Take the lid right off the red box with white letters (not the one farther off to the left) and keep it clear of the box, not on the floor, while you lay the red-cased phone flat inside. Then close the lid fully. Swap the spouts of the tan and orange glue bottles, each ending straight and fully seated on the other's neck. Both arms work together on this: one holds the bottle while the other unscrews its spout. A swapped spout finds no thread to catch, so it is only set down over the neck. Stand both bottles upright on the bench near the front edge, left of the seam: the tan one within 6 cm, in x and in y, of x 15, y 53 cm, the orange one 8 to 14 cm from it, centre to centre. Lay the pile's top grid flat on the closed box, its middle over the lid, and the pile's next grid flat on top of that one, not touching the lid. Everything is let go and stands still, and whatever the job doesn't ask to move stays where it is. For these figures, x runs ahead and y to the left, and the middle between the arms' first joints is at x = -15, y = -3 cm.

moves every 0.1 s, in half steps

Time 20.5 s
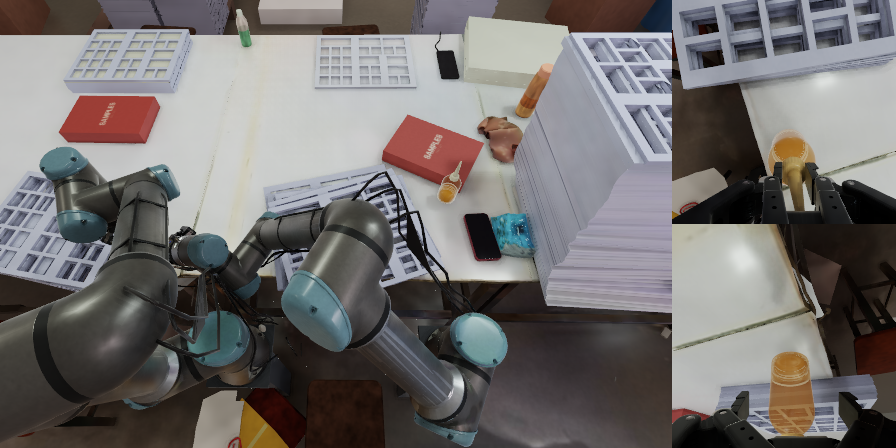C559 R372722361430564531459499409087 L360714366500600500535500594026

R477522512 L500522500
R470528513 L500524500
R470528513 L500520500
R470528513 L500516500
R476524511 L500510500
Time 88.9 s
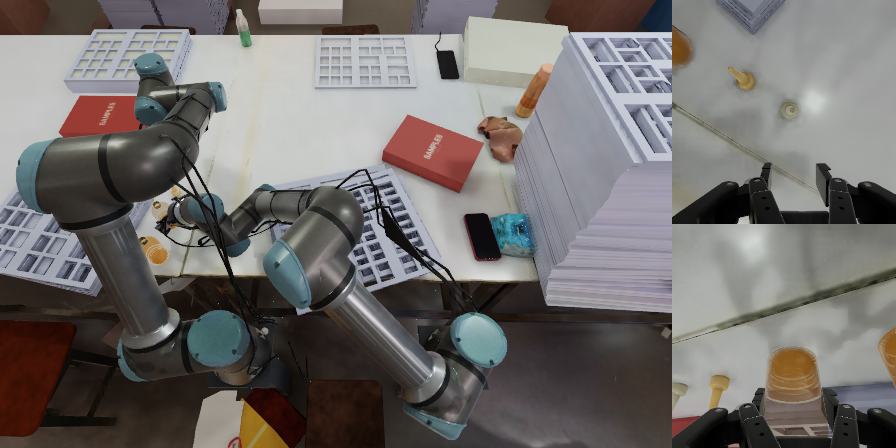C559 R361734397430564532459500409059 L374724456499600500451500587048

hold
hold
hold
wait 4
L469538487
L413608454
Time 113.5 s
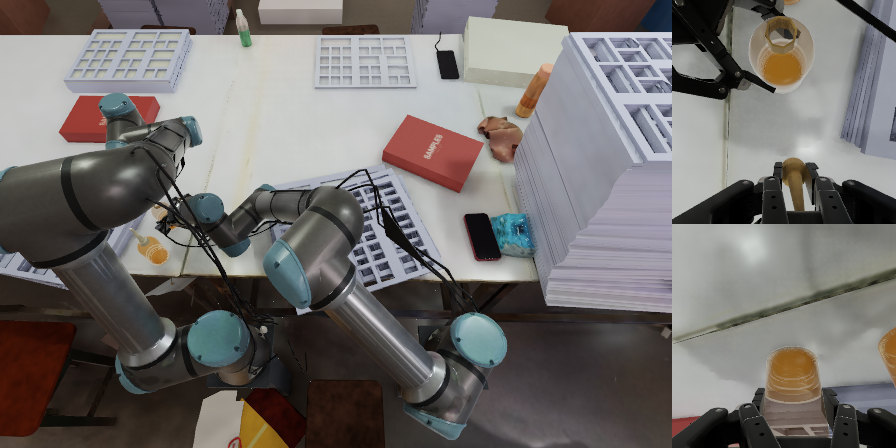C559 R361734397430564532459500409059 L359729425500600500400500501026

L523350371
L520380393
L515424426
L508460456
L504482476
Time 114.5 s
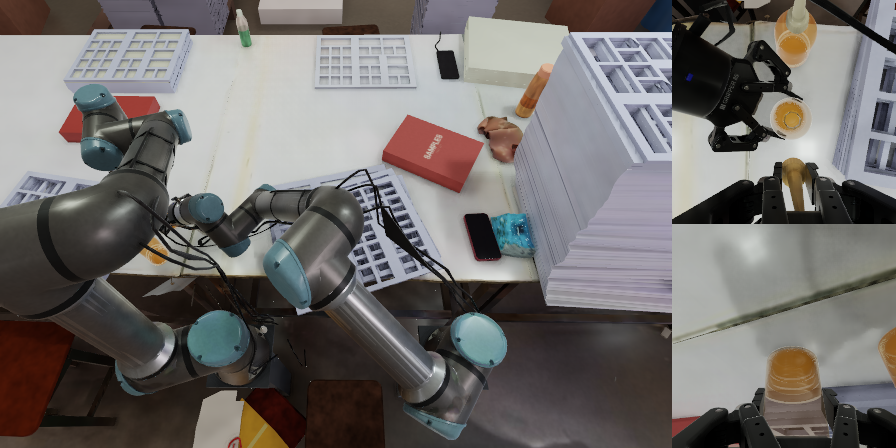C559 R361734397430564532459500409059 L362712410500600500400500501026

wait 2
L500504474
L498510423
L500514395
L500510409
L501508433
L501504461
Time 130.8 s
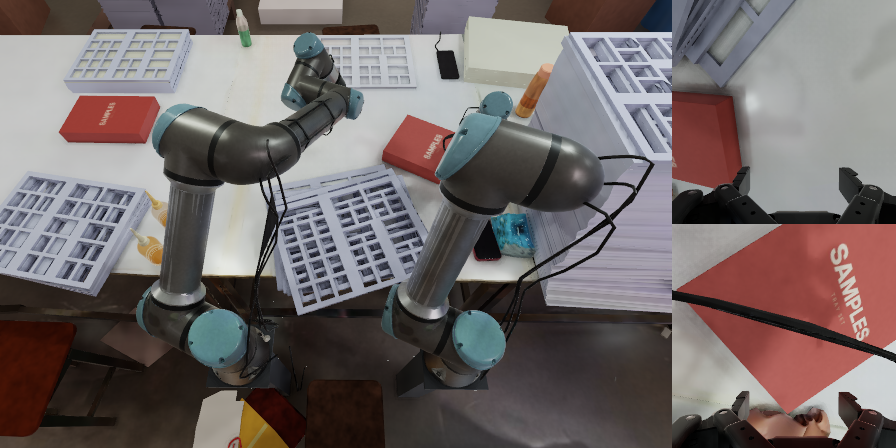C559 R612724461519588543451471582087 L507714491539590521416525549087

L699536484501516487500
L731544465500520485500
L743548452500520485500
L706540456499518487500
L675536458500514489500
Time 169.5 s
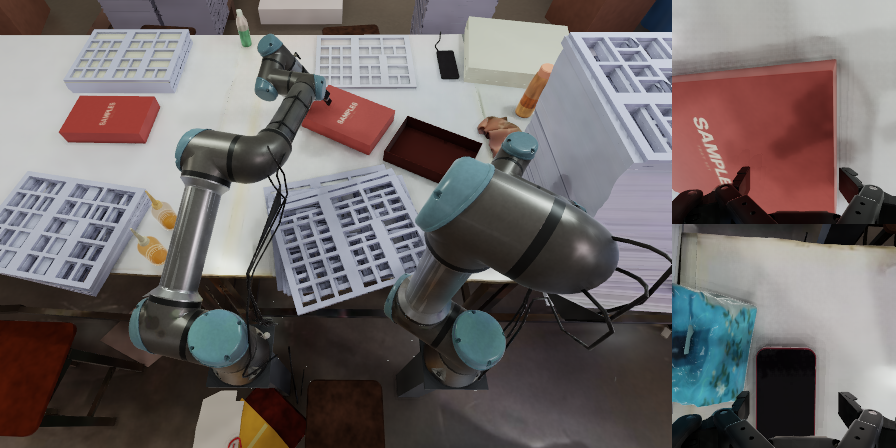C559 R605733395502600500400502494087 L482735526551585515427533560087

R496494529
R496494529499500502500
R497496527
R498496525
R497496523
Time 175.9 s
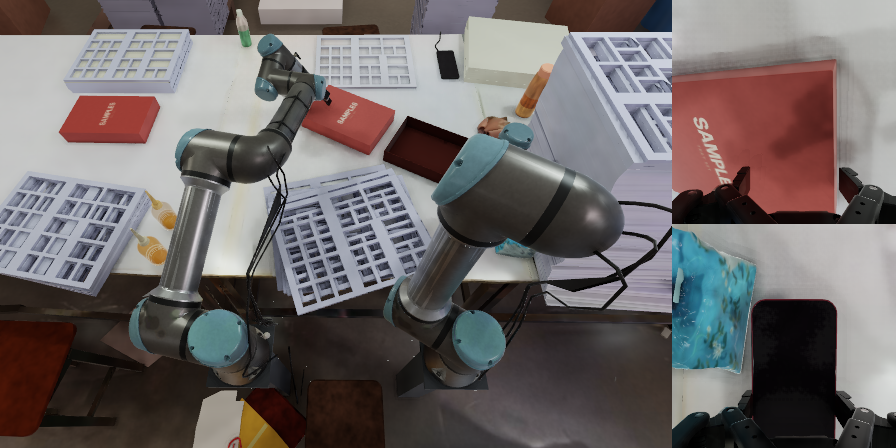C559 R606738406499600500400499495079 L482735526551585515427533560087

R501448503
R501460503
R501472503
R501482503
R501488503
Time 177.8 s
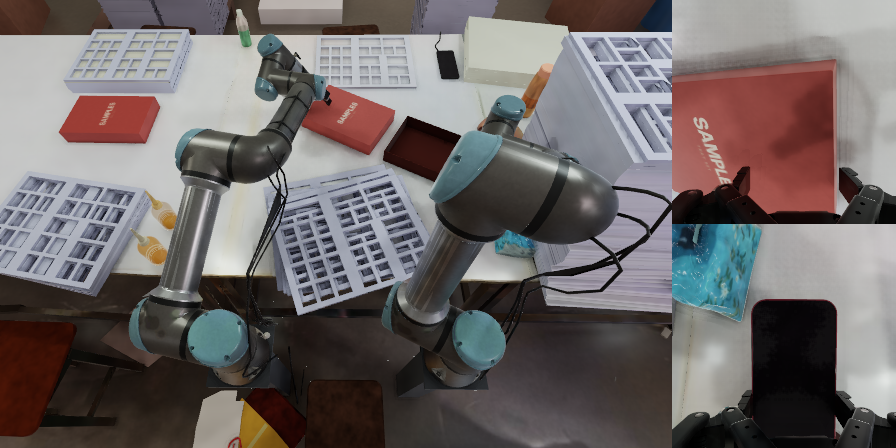C559 R600729425500600500401500486079 L482735526551585515427533560087

R444496615498484499490
R466500564498492499490
R483502530
R492502514
R498502506
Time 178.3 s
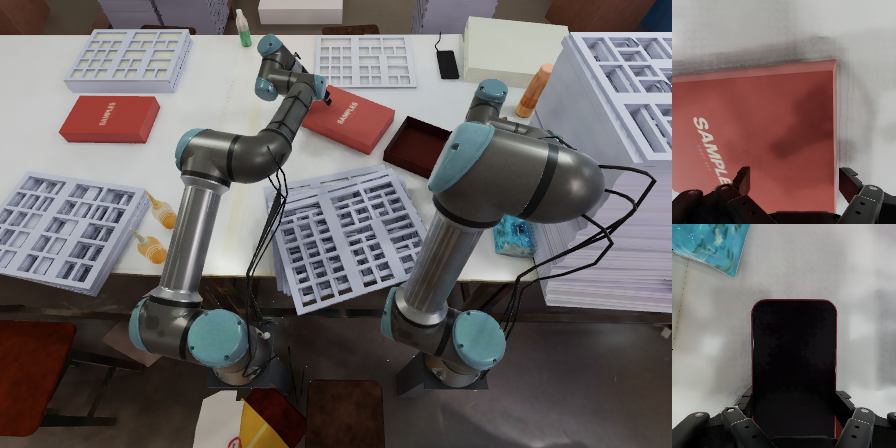C559 R594729436500600500402500481079 L482735526551585515427533560087

hold
hold
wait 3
R497498516502496501490
R487496560502490501490
R469494617502480501490
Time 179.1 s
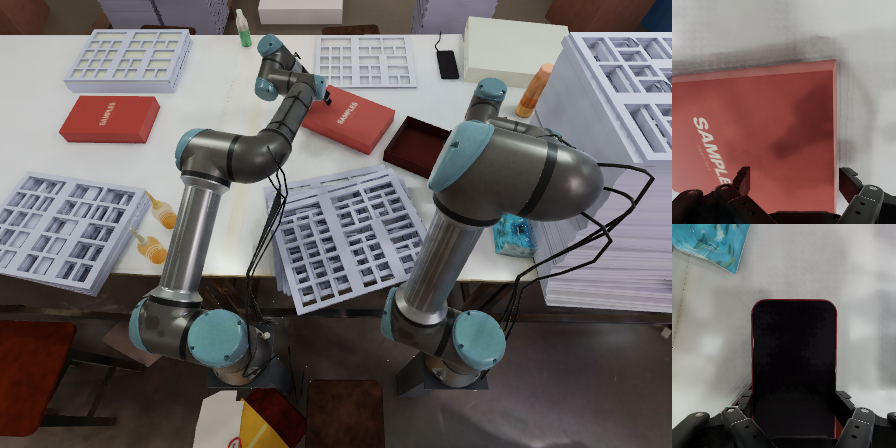C559 R594729439500600500402500480079 L482735526551585515427533560087

R445494672500470500490
R424500705500464500490
R412504704500464500490
R418508669500470500490
R438508617500478500490
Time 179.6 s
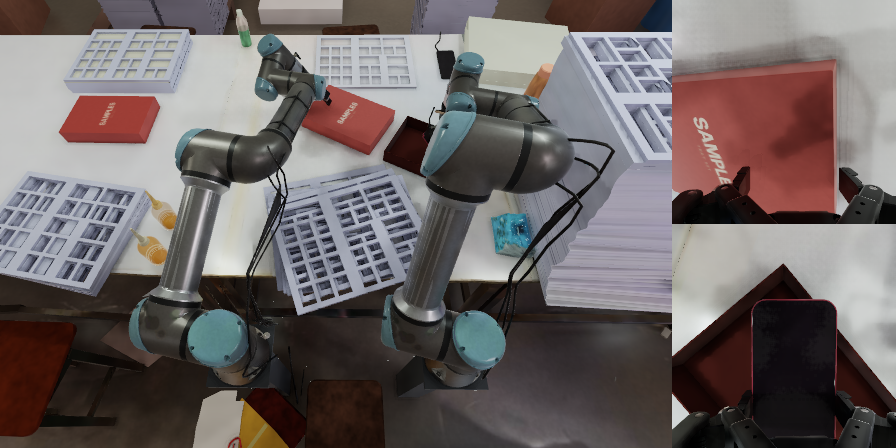C559 R584729466500600500407500464079 L482735526551585515427533560087

R461506570500486500490
R478504536500492500490
R488502519
R494500508
R496500505
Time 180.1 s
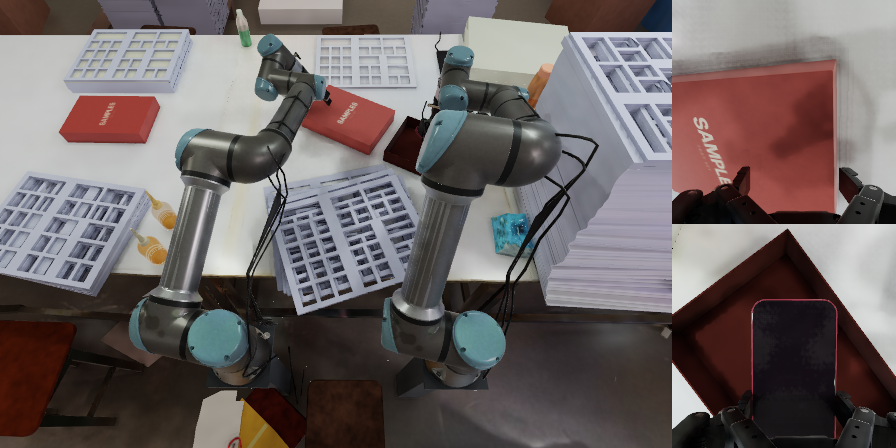C559 R581730472500600500408500460079 L482735526551585515427533560087

hold
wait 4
R501510498
R500522500
R500534500
R500542500
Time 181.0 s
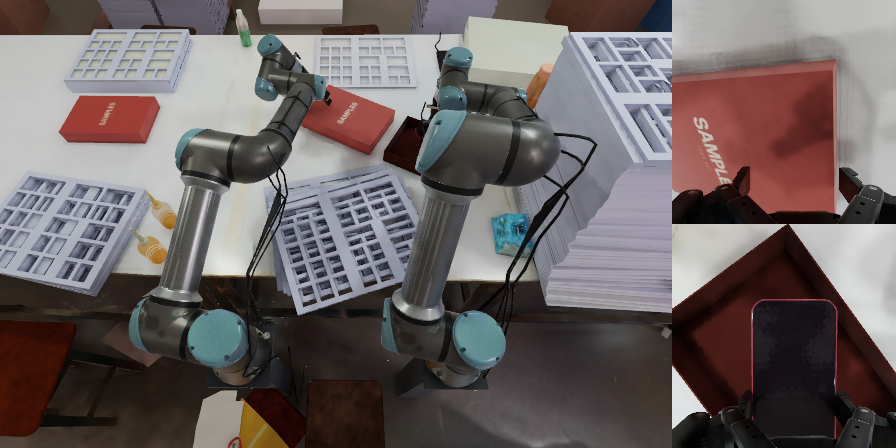C559 R580731472500600500409500460079 L482735526551585515427533560087

R502546501
R500548500
R500548500
R500548500
R500548500
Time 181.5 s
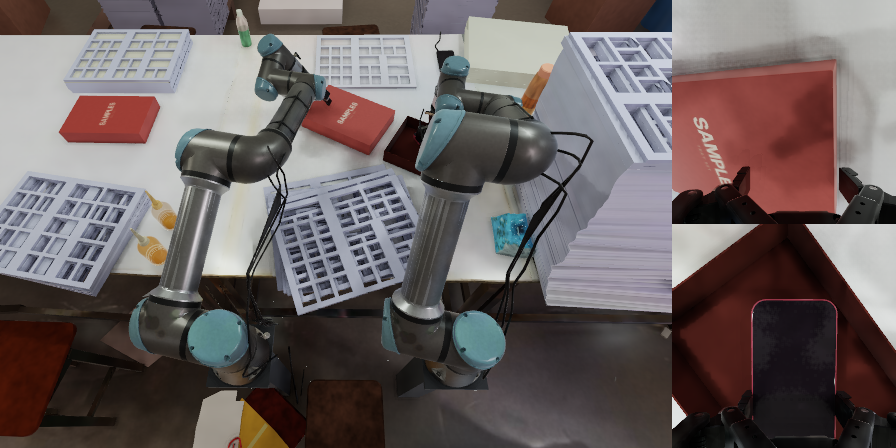C559 R580738473500600500409500460079 L482735526551585515427533560087

R500548500
R500548500
R500550500
R500542500
R500536500
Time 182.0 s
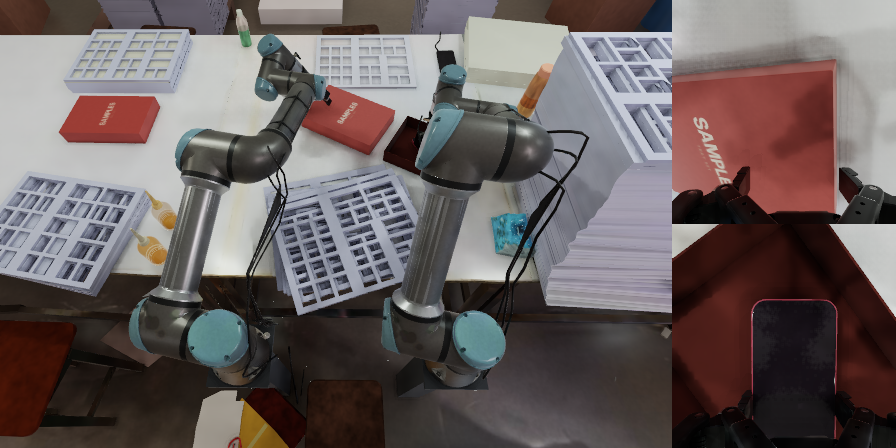C559 R580745473500600500409500460079 L482735526551585515427533560087

R500526500
R500518500
R500512500500502500514
R500508500500502500508
R500504500500502500508
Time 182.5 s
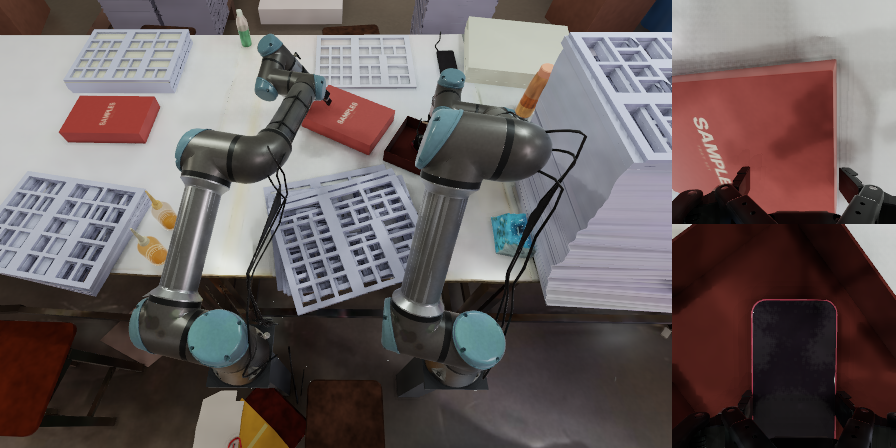C559 R580748473500600500408500460079 L482735526551585515427533560087

R500502500500500500508
R500490500500500500508
R500480500
R500470500
R500460500
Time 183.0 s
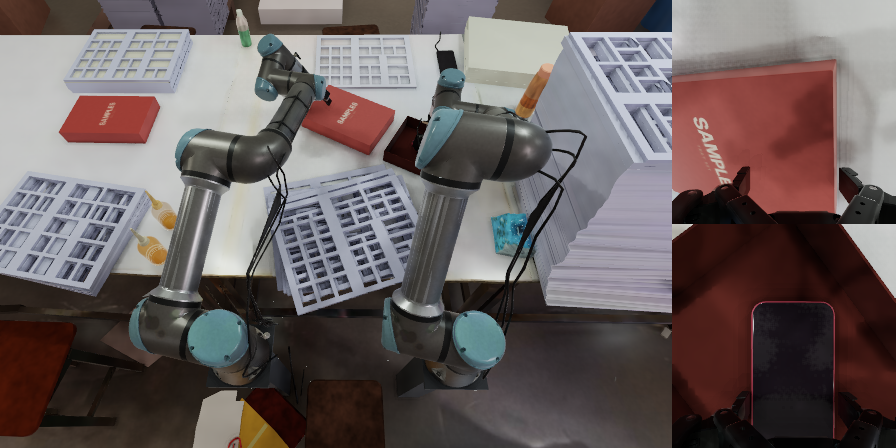C559 R580748473500600499408500460087 L482735526551585515427533560087

R499452502
R499450502
R501450503
R501450503
R501450503
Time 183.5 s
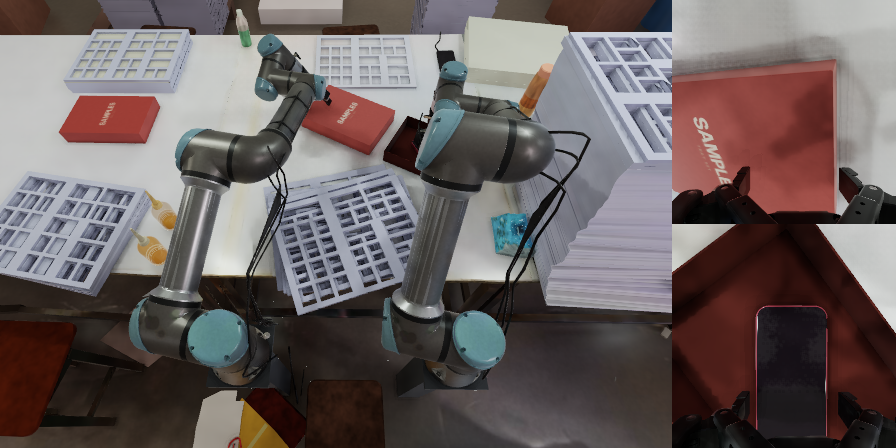C559 R580741473500600500408500460087 L482735526551585515427533560087

R502450501
R502450501
R502450501
R502460501
R501470503
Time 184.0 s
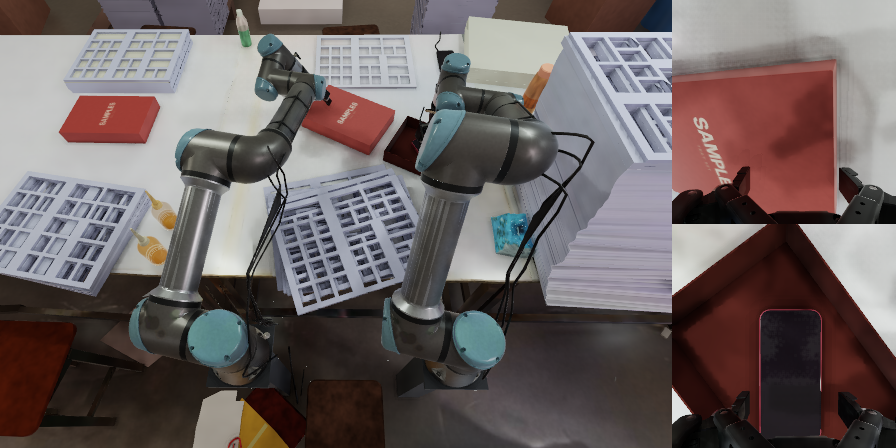C559 R580735473500600500408500460087 L482735526551585515427533560087

R501480503
R501486503
R500488500
R500490500
R500492500
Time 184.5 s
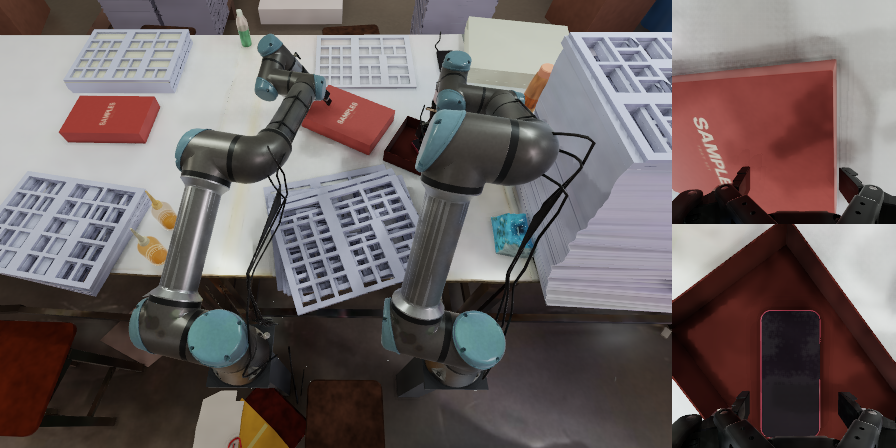C559 R580733473500600500408500460087 L482735526551585515427533560087

R500494500
hold
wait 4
R499502502
R496502505501506498500
R491502511503512499500
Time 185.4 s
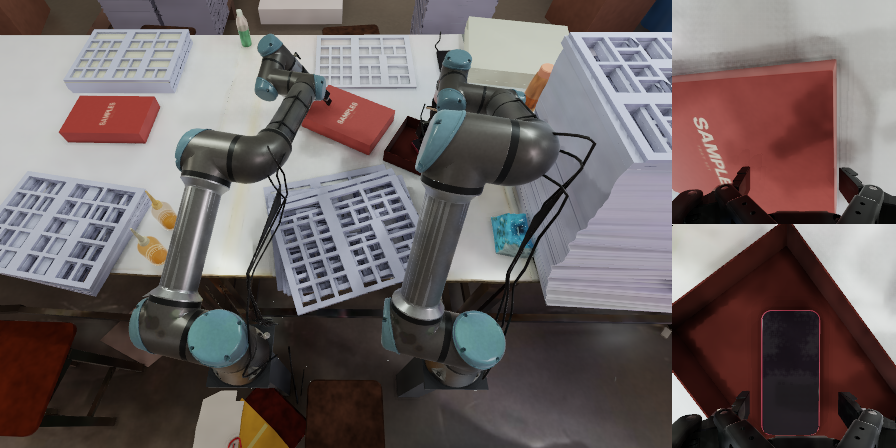C559 R580732473500600500408500461087 L482735526551585515427533560087

R485502520504520495500
R478502525507528494500
R470500533509536493500
R463498541514544493500
R456496546516550494500
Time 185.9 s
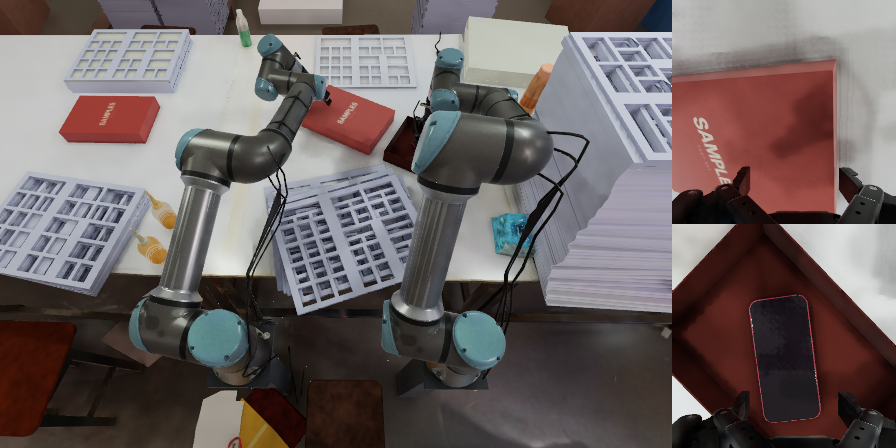C559 R577732477503600504403504475087 L482735526551585515427533560087

R450496550518556495500
R444494554521562496500
R438492558523566497500
R433490560527570499500
R427488562529574499500
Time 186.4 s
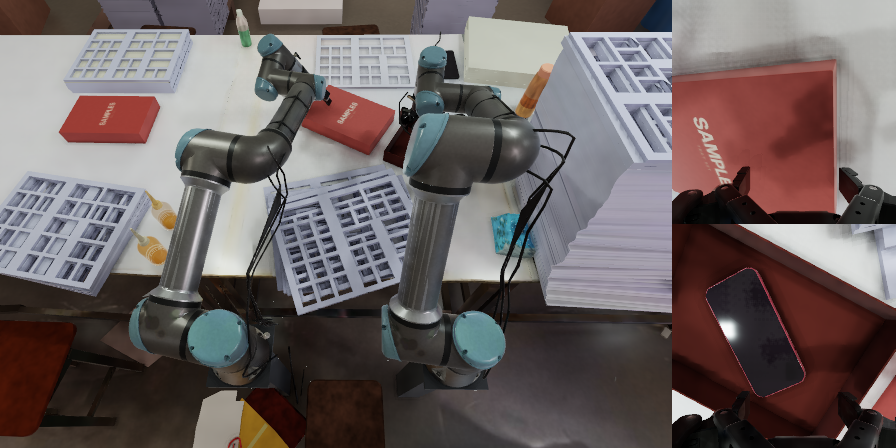C559 R569731484508599512400507504087 L482735526551585515427533560087

R424488561530576502500
R419486561533576505500
R418484558534576508500
R416484558535574511500
R416482553534574512500
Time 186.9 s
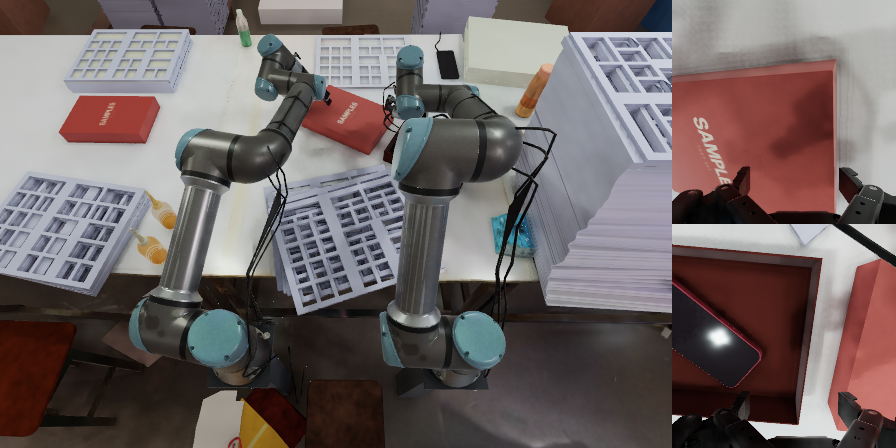C559 R558728493513596524409502542087 L482735526551585515427533560087

R415482550533570514500
R417482545532568516500
R421482542531562518500
R425484537530558517500
R432484532528552516500
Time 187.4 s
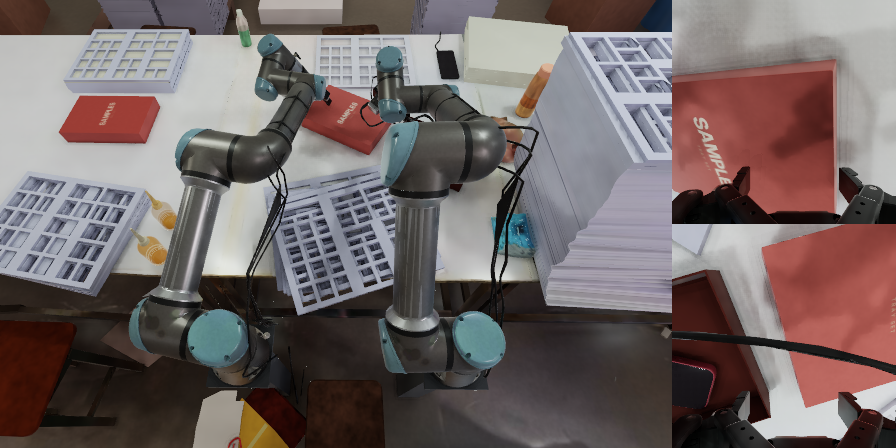C559 R546725500517592535430486570087 L482735526551585515427533560087

R438486528526546516500
R447488521522538514500
R458492517517530512500
R468496513513522510500
R481498509508514508500
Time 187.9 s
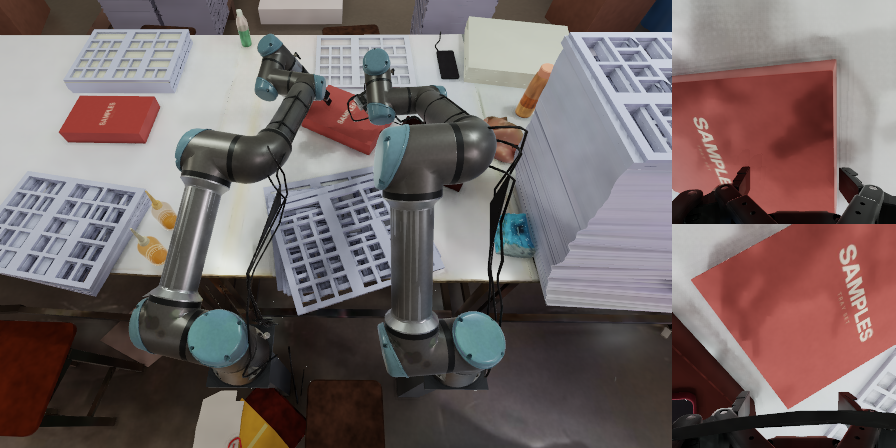C559 R537723504518589542448472581087 L482735526551585515427533560087

R489500504505508504500
R495502502
R497502501
R498504499
R498504499
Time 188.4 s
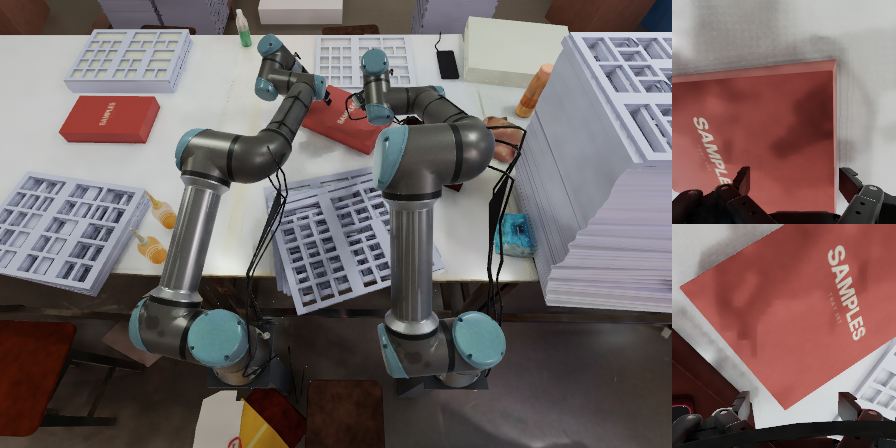C559 R536723505518588543451470582087 L482735526551585515427533560087

R500504500
hold
hold
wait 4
R501510498
R501520498
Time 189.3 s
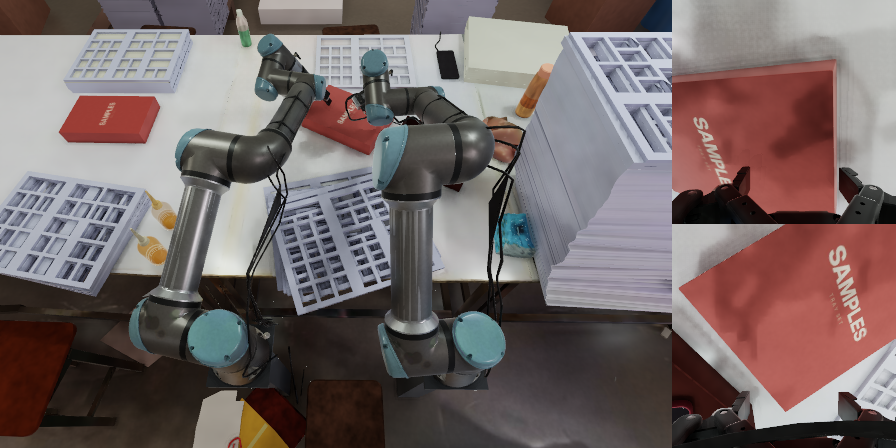C559 R536723504518588543451470582087 L482735526551585515427533560087

R501528498
R501534498
R501538498
R501538498
R501532498
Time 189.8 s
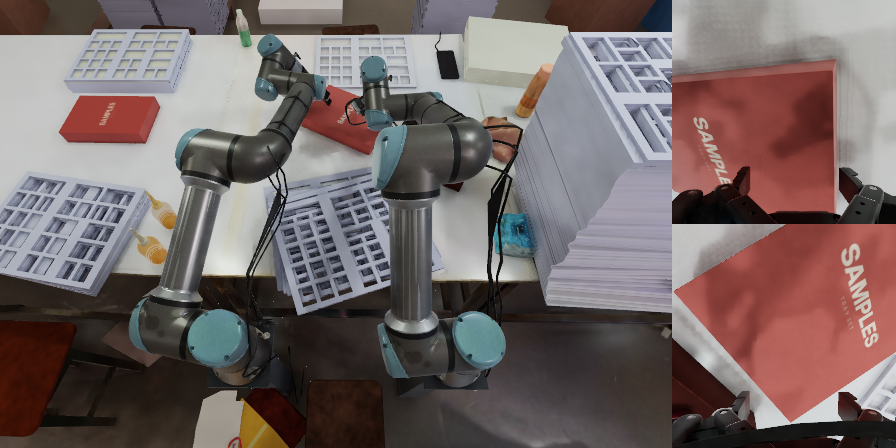C559 R536728504518588543451470582087 L482735526551585515427533560087

R501528498
R501526498
R501526498501502498500
R500520500
R500520500
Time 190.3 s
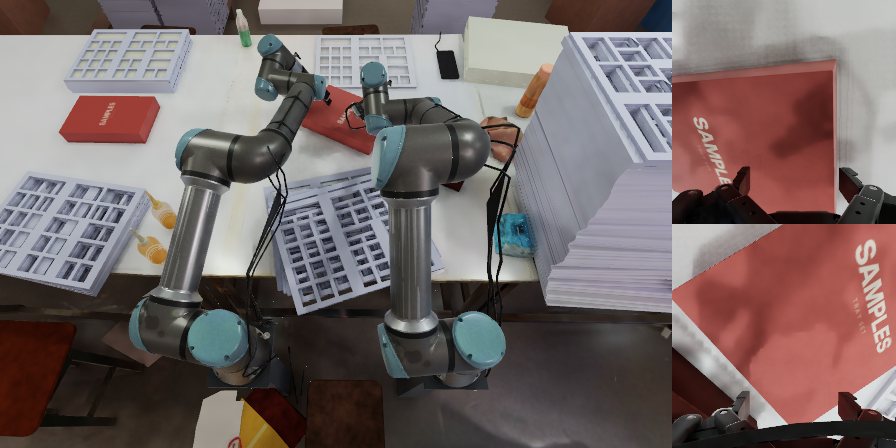C559 R537732504519588543451470582087 L482735526551585515427533560087

R500518500
R500518500
R500518500
R498514499
R498514499 L498502499
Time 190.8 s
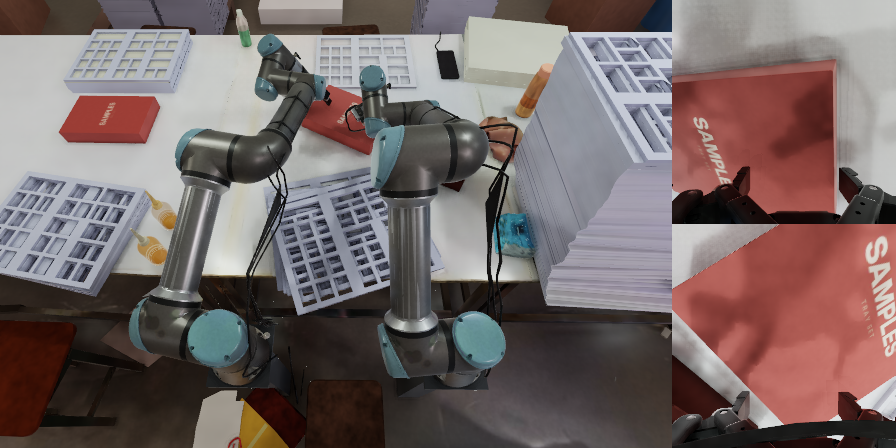C559 R537735504519588543451470582087 L482735526551585515427533560087

R498512499 L498504499502502501500
R497512501 L498506499504502502500
R499510502 L498506499
R499508502
R500504500502500501484 L500500500502500501484
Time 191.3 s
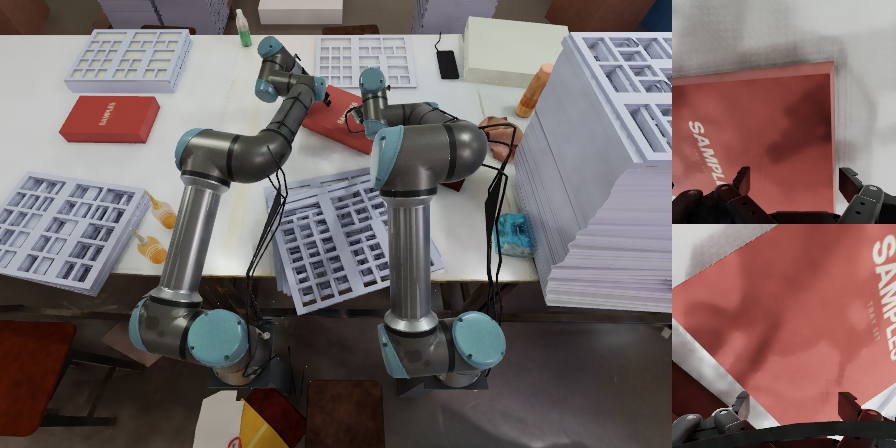C559 R537737504519588543451470582087 L482737526551585516427532561087

R500502500502500501484 L500498500502500501484
R500502500502500501484 L502498501502500501484
hold
L502498501500500500494
R496500500 L505500498
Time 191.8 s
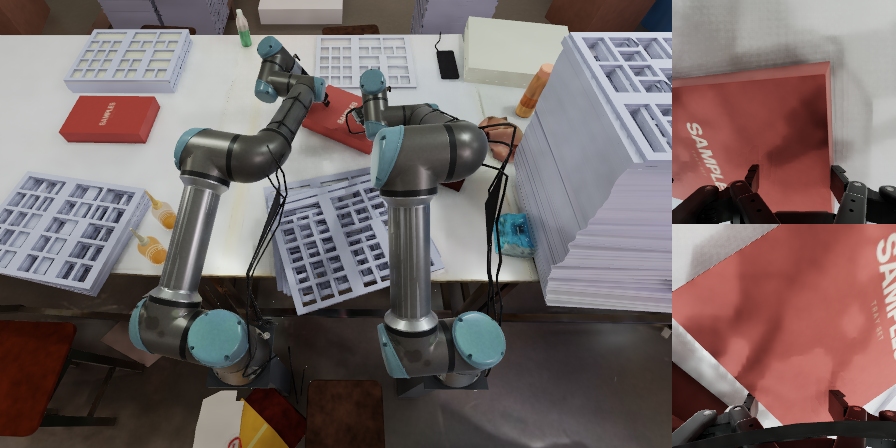C559 R537737504519588544451470582071 L481736526550585517427531561071

R496490500 L505490498
R496480500 L505480498
R496480500 L505480498
R496480500 L505482498
R497480503 L504488500
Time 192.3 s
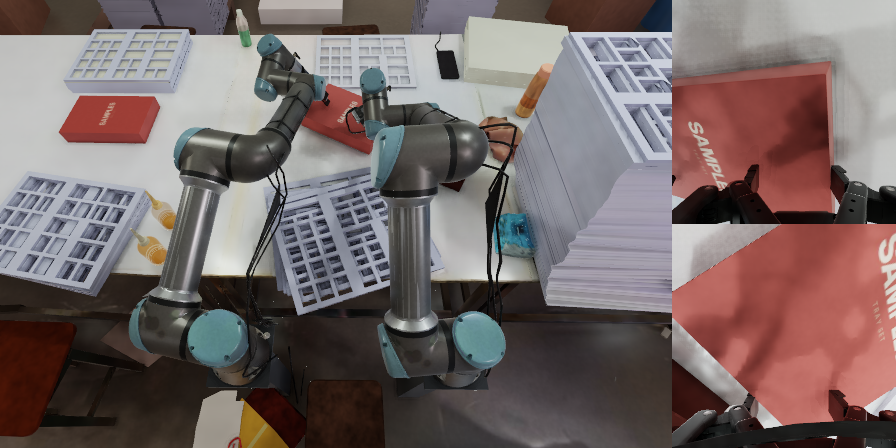C559 R537736504519588543451470582071 L482735526550585517427531561072

R497486503 L504492500
R497488503 L504494500
R497492501 L504496500
R497494501 L505498498
R497494501 L505498498
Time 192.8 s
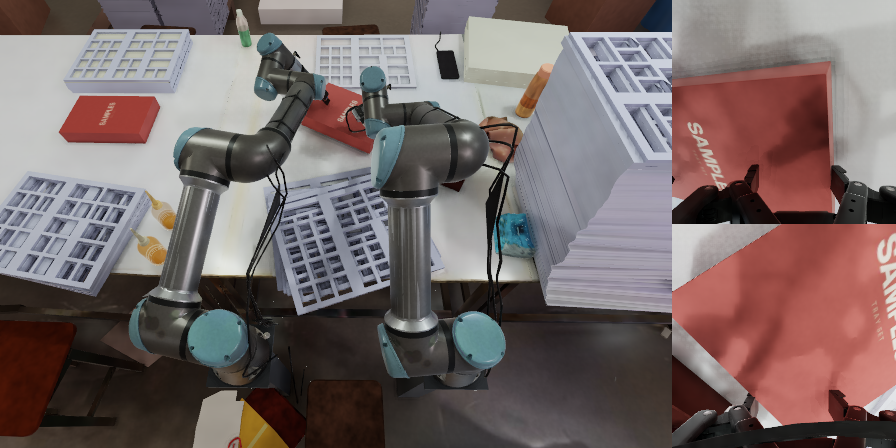C559 R537735504519588544451470582071 L482734526550585517427531561072

R497496501 L505498498
R497496501 L505498498
R497496501 L505500498
R497496501 L505500498
R497496501 L505500498
R497498501 L505500498
R497498501 L505500498
R497498501 L505500498
R497498501 L505500498
R497486501 L505488498
R496474500 L505476498
R496462500 L505464498
R495452502 L505456498
R497448503 L505450498
R495446502 L505448498
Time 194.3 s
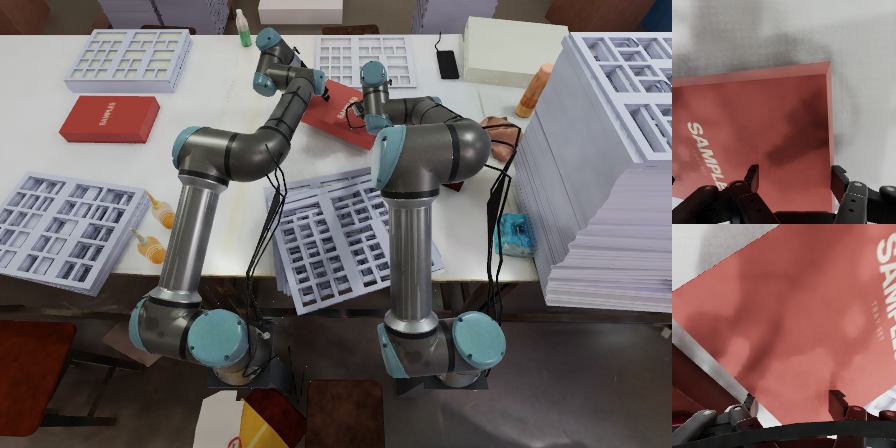C559 R537731504519588543451470582071 L482730526550585517427531561072

R495446502 L507448499
R495446502 L507448499
R495458502 L507460499
R497458501 L508460497501500498500
R500458500 L511458496
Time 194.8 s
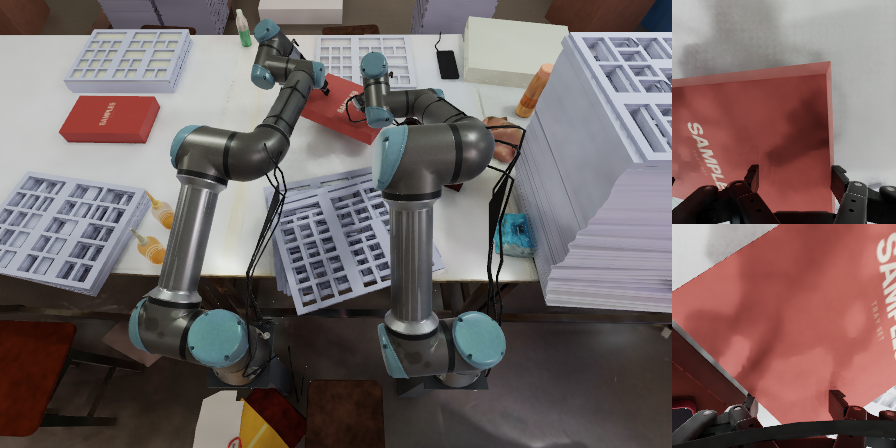C559 R537724504519588543451470582071 L481723526550585517427531561072

R507456494503500499500 L517458490
R513458490 L525460487
R523464486 L534468482
R528474481 L540476478
R534482478 L546484474
